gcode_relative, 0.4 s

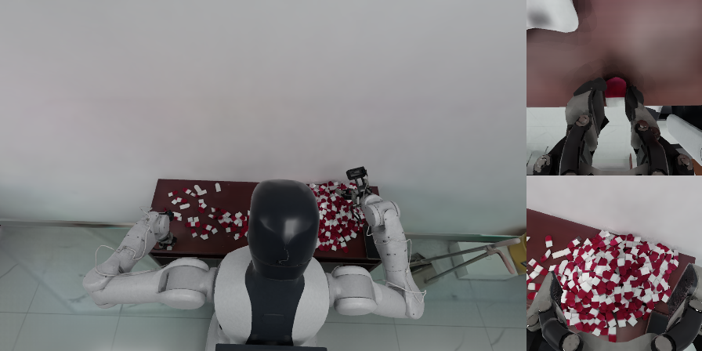R 457 -337 315, 79 23 -57, 30 -95 3, 120. L 277 463 14, 1 -1 -100, 0 -100 1, 20. Camera -186 40 1403, 53 -1 -85, 3 -100 3

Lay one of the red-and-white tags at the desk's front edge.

T2 G91 G1 X0.1 Y-0.2 Z0.6 A0.1 B0.0 C0.1 S33.5
